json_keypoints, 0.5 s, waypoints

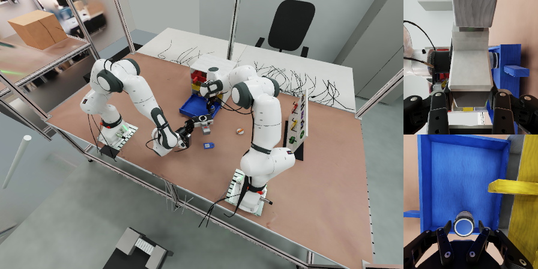R 470 -48 77, 1 1 -100, 100 0 1, 75. L 233 -24 132, 96 -28 -3, -3 2 -100, 43. Camera -466 -403 1069, 53 25 -81, 43 -90 0
{"right": {"points": [467.9, -48.5, 196.5, 422.0, -47.9, 75.8, 517.3, -48.0, 77.2]}, "left": {"points": [118.2, 9.5, 136.2, 232.5, -23.3, 100.6, 234.2, -24.7, 163.8]}}

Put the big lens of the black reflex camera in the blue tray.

{"right": {"points": [459.7, -52.6, 282.6, 413.5, -50.0, 161.9, 509.3, -54.3, 163.3]}, "left": {"points": [118.3, 9.4, 136.2, 233.2, -23.9, 120.7, 233.8, -24.5, 143.7]}}
